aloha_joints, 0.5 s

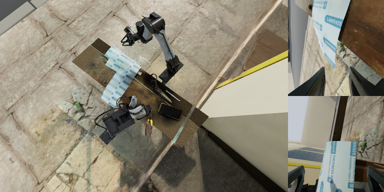R joints -10 145 60 63 -77 53, 444 -220 21, 38 92 -9, 20 -17 -96, 92. L joints -105 103 39 -58 -46 -56, 79 144 52, 79 16 -60, -51 -37 -78, 38. Camera -110 132 1077, 12 -14 -98, -72 -69 1
[-1.837, 1.793, 0.675, -1.004, -0.794, -0.976, 0.38, -0.168, 2.534, 1.047, 1.091, -1.336, 0.930, 0.94]

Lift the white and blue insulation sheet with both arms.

[-1.800, 1.803, 0.629, -0.957, -0.835, -0.956, 0.38, -0.127, 2.659, 1.145, 1.206, -1.333, 1.151, 0.95]
